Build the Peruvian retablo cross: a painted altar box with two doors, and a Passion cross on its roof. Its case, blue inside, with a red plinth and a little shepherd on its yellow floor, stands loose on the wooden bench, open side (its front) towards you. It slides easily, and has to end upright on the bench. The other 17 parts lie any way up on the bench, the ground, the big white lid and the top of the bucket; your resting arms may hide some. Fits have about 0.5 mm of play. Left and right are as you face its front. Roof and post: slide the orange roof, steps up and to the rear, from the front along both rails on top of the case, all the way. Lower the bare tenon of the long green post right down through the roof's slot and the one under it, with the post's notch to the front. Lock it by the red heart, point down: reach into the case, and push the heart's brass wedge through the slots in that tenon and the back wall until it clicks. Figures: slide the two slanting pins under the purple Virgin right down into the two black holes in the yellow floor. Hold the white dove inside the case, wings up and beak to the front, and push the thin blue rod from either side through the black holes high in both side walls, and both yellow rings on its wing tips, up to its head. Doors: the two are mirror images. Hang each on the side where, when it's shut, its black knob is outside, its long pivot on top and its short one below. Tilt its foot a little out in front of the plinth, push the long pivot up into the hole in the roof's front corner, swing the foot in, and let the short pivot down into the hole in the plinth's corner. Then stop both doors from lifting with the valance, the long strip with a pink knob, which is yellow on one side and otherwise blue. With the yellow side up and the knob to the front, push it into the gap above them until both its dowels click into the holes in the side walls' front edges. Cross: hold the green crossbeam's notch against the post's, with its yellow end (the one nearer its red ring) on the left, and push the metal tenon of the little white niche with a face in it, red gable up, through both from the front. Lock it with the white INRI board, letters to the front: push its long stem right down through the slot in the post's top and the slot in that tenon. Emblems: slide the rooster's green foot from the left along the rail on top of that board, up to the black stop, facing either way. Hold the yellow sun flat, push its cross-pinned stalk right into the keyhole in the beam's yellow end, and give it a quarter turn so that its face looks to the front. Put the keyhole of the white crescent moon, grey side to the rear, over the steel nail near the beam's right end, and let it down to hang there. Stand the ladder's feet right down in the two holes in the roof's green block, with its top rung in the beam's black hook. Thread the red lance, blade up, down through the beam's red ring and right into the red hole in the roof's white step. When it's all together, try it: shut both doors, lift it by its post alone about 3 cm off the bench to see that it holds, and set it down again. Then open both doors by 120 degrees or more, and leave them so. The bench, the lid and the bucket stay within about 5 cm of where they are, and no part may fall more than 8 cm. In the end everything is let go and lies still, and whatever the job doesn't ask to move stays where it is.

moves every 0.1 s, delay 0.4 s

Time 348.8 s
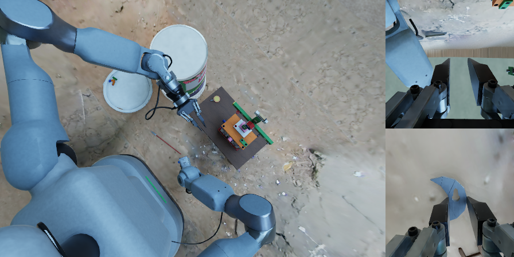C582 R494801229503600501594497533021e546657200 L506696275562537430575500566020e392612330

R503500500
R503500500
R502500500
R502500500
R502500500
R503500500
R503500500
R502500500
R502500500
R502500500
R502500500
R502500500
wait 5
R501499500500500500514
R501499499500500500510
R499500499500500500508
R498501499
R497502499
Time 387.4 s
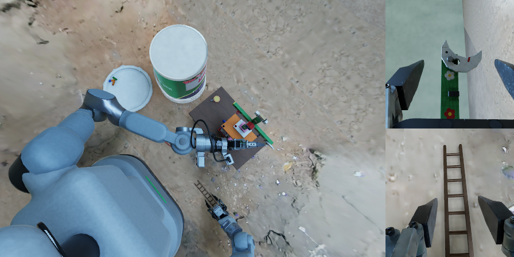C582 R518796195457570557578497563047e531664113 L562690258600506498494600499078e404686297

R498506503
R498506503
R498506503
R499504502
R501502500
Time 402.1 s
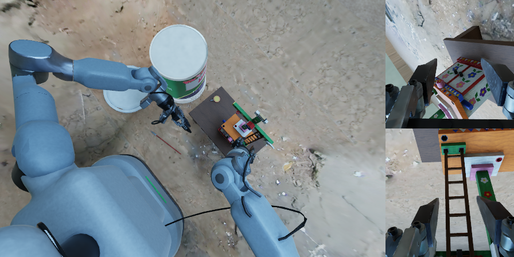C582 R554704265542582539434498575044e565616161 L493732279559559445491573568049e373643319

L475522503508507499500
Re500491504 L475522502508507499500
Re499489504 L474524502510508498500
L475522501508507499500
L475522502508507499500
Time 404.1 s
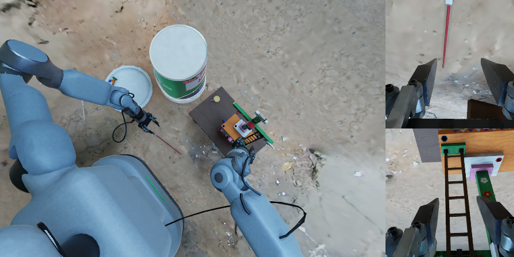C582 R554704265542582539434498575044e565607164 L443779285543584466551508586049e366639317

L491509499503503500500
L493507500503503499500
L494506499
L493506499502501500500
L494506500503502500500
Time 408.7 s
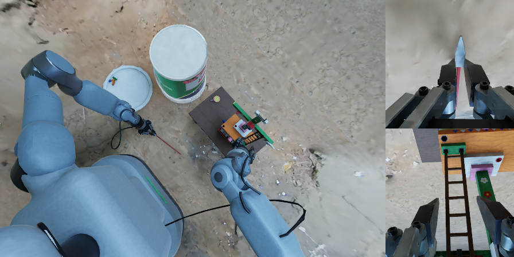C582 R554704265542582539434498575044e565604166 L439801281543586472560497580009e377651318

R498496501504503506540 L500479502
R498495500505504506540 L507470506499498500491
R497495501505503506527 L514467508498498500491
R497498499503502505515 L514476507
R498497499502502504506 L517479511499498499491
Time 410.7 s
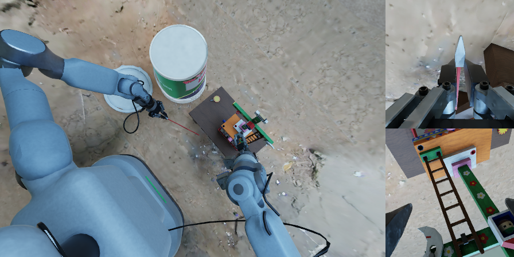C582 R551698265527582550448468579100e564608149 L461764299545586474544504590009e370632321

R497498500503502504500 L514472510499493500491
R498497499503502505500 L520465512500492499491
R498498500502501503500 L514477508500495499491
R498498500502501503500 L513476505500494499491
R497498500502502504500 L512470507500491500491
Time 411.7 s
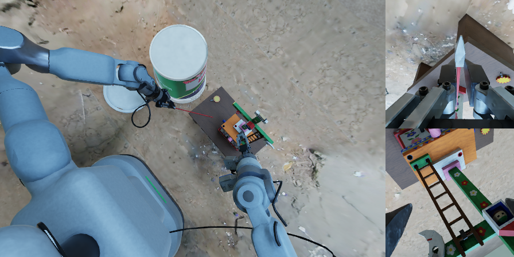C582 R550695266519580556458455579100e562611141 L475739308549586483521508597009e365625319

R497497500503502505500 L512461502501488499491
R497497500503503506500 L511461500501487499491
R498497499503502505500 L510465499501489498491
R498497499504502505500 L509465499501489498491
R497497499504503506500 L507463498500486499491
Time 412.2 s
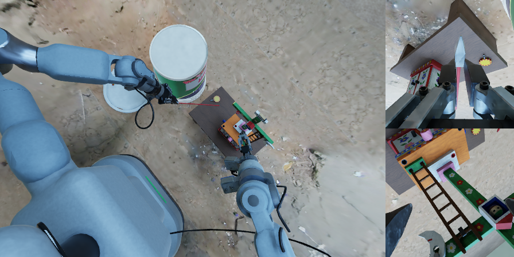C582 R549693266515579560465448578100e561612136 L480723310551586493500508600009e361621317

R497498499502502504500 L507469498501490499491
R498496500503502504500 L507469497501489499491
R497495500504503506500 L506465497500484499491
R498498499503502504500 L507472496501491498491
R498497500503502504500 L507473495501491499491
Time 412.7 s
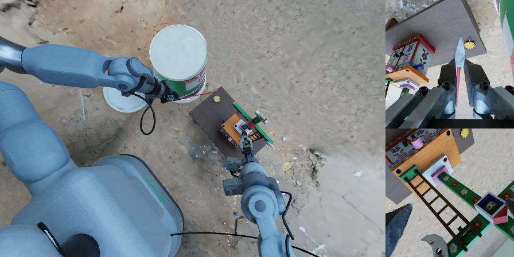C582 R548692266511576564473441576100e559613132 L483708310552585504478508597009e359619315

R497496500504503506500 L506468495499484499491
R497495500505504507500 L510462493500483498491
R497496499505504507500 L509464494500483499491
R497496499505503507500 L509465493499483498491
R497495499505503507500 L509466494498482498492
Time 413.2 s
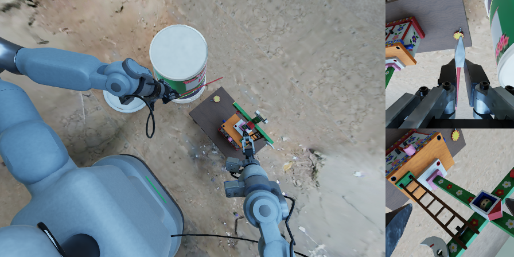C582 R547689266507573568482433572100e557615128 L485693308548586517451510587009e362620317

R497495499504503507500 L509469494498483498492e536511517
R496495500504503507500e495508490 L509470495498483498492e537501516
R496495500505503507500e494509490 L508472494496483499492
R496496500505503508500 L509473497496483499492
R496496499505503507500 L508474501496482499492
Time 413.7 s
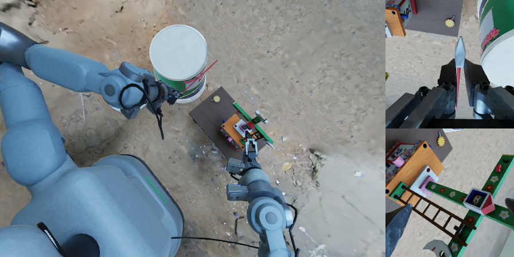C582 R546687266504567574495426567100e555616123 L488679306540587529427512567009e373621324

R497495499505504507500 L507476501495482499492
R497498499502502504500 L508477501494482499492
L509477501494482499492e516461496
L510479501493483499492e513468495
L511479501492484498492
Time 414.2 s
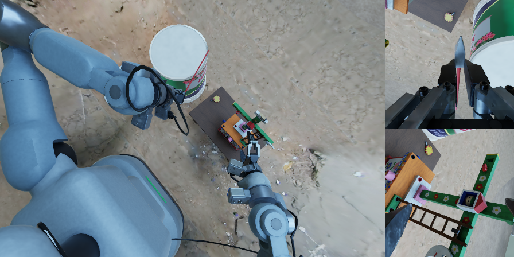C582 R544683266500560580510420559100e552619118 L492666302530590532408518535009e390606329

L511481500490484498492
L512482499490484498492
L513482500489484497492e503484495
L512484500488485497492e499486495
L513484503488486496492
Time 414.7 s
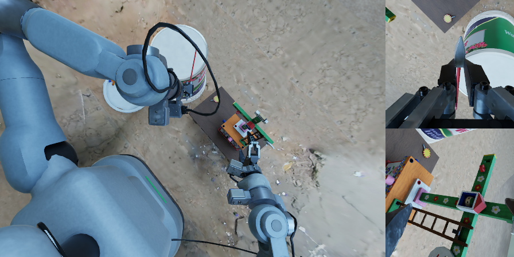C582 R544683266500560580511420559100e552619117 L496657301521595524402521502009e396592328

L514485502487487496492
L514486501486487496492
L515487502485488495492e494496498
L515488502484489495491e492496497
L514488506485489495491
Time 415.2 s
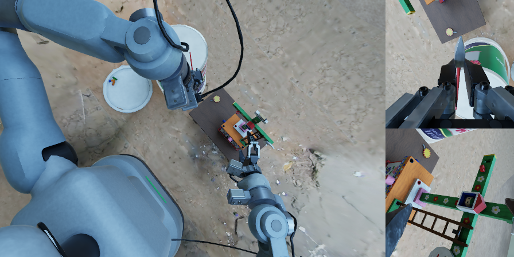C582 R544683266500560580511420559100e552619117 L501650301521597510406523475009e397587327

L515489504484491494491
L515490503484492494491
L516491504483493494491e492505500
L516491504483494493491e491503499
L515492508484494493491
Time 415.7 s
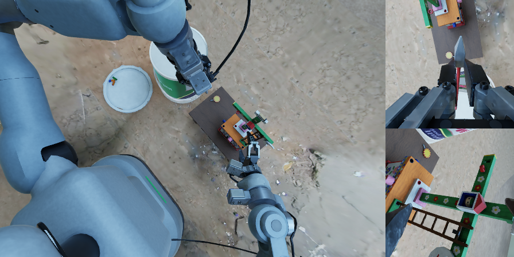C582 R544683266500560580511420559100e552619117 L509644300529594484415518450009e395589327

L515492505483495493491
L515493505483496492491
L516493505483497491491
L516494506483499491491
L516495506483500491491
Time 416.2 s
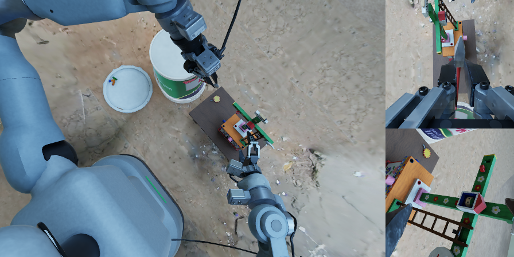C582 R544683266500560580511420559100e552619117 L516639300542581459422509438009e392594328

L516494507483500491491
L515495507484500491491
L516495506484502491491
L515496504486503491491
L510499505491501494491
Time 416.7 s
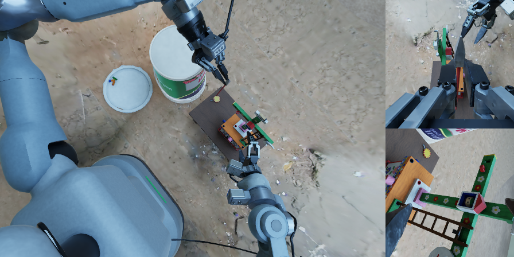C582 R544683266500560580511420559100e552619117 L524636301552559439423502436009e392602329

L507500504493501496491
L508498501493502495491
L508500501493502495491
L505503501495501497491
L504505501
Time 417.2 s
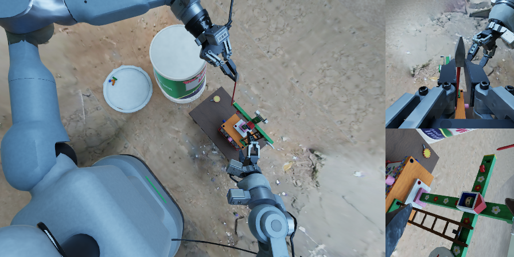C582 R544683266500560580511420559100e552619117 L530634303557534425421498439009e398608331

L504503499498500498491
L504503499
L502502500
hold
L501498501
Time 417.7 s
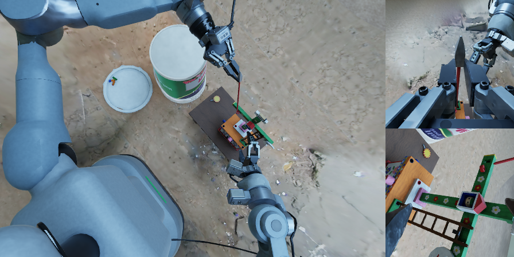C582 R544683266500560580511420559100e552619117 L533636303556525421419498441009e401611332

L501498501
L501498501
L501498500
L501498500
L501498500
L501498500
L501498500
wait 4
L501500498502500502491
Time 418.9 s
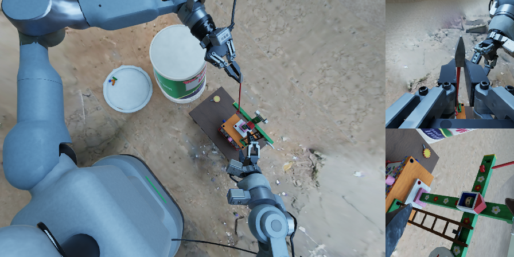C582 R544683266500560580511420559100e552619117 L533637303557525421419498441009e402612332

L502500495504499504491
L501499494503500502491
L499501496
L499503499
L499503499
L498503500
L498503499
L499501500
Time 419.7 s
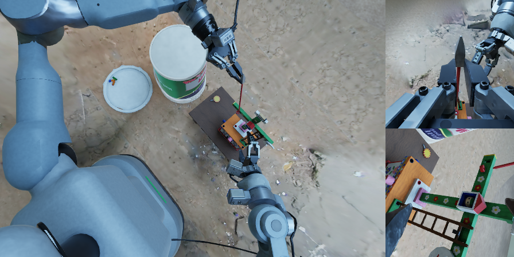C582 R544683266500560580511420559100e552619117 L534636302557528423420498440009e402611332

hold
L499502499501500501491
L499502498
L500501498
hold
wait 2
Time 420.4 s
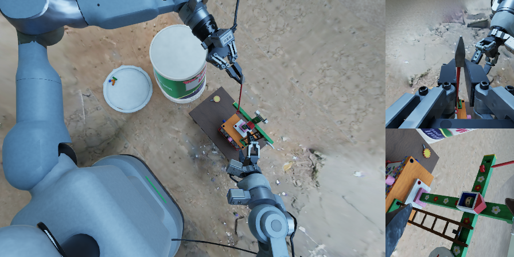C582 R544683266500560580511420559100e552619117 L534637301556529423420498440009e402611332

L500504499
L500506498
L499507497
L499506497
L500504498
L500504499
L500504499
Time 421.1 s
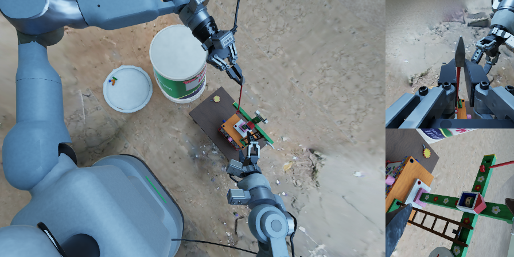C582 R544683266500560580511420559100e552619117 L534638301556530423420498440009e402611332

L500504499
L500503499
L500503499
L500503499
L500502499
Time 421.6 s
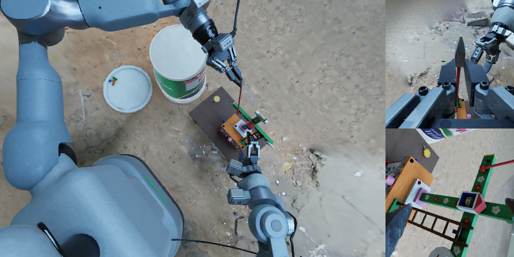C582 R544683266500560580511420559100e552619117 L534640300556530423420498440009e402611332

hold
hold
hold
L500503499
L500506498
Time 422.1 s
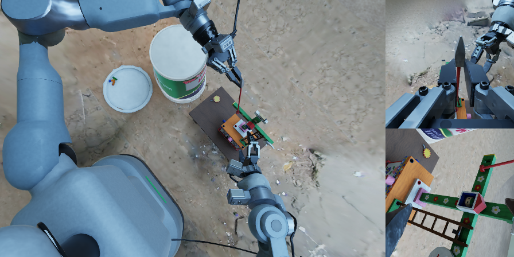C582 R544683266500560580511420559100e552619117 L535641300556530423420498440009e402612332

L500507498
L501507498
L501507499
L501507499
L501507499
L501507499
L501507499
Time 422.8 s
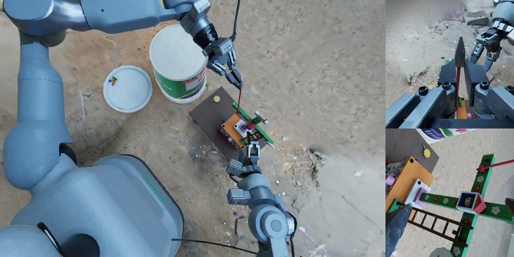C582 R544683266500560580511420559100e552619117 L535644299556530423420498441009e402612332

L501507499
L501507499
L501507499
L501507499500499501491
L501507499
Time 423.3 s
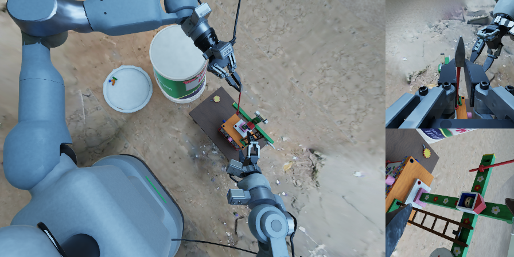C582 R544683266500560580511420559100e552619117 L535647299556530423420498440009e403613332

L500506499
L500507499
L501507499
L501507498
L501507499
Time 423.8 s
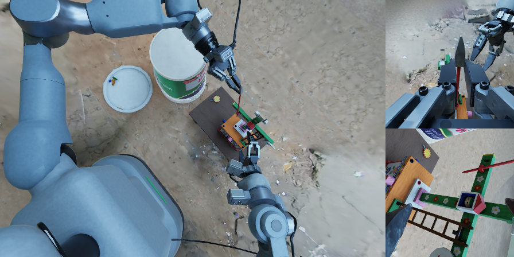C582 R544683266500560580511420559100e552619117 L536650298557530423420497440009e404614332

L500507499
L501507499
L501507500
L501507499
L501507500
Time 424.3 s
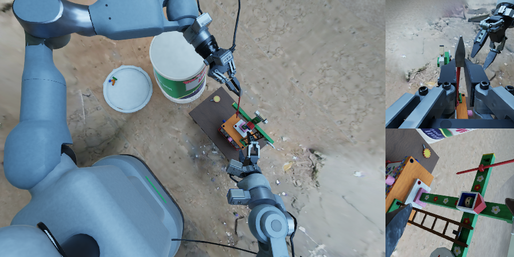C582 R544683266500560580511420559100e552619117 L536654297557530423420497440009e404615332

L501507500e500508500
L501507500e501508500
L501505500
L501505500
L501506500
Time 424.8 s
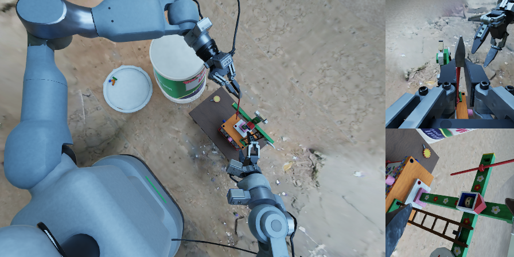C582 R544683266500560580511420559100e552619117 L537658296556531423420497440009e405616332

L502507500
L502507500
L501507500
L501507501
L501507501
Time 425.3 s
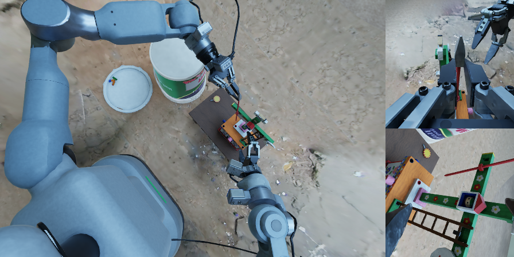C582 R544683266500560580511420559100e552619117 L537660296557530423420497440009e405619332

L501507501
L501507500
L501507500
L501507500
L502507501
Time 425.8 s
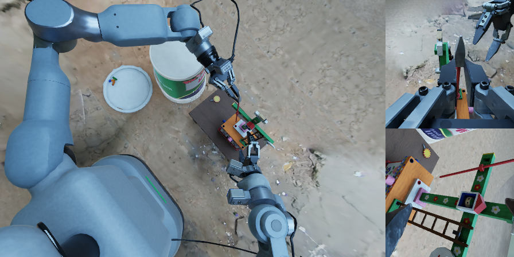C582 R544683266500560580511420559100e552619117 L538664295556530423420497440009e407620332

L502507501
L501507501
L501507500
L501507500
L501507500
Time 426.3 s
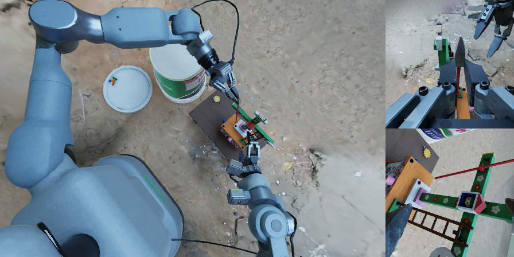C582 R544683266500560580511420559100e552619117 L538667294556530423420497440009e408621332

L501507501
L501507501
L501507500
L501507500e500508499
L501508500e500508499
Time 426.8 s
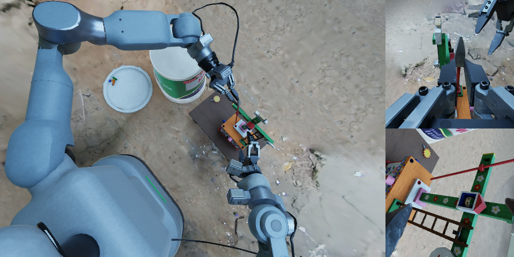C582 R544683266500560580511420559100e552619117 L539670294556530423420497440009e408622332

L502506501
L502505501
L502505501
L502506500
L501507500
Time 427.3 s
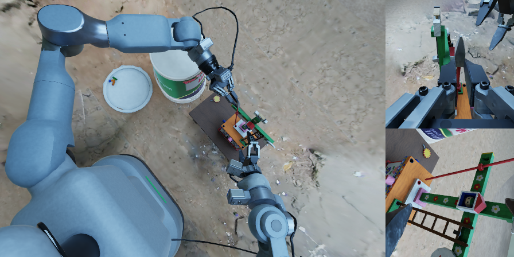C582 R544683266500560580511420559100e552619117 L539674293556530423420497440009e409625332

L501507500
L501505501
L501503501
L501502502
L500503502
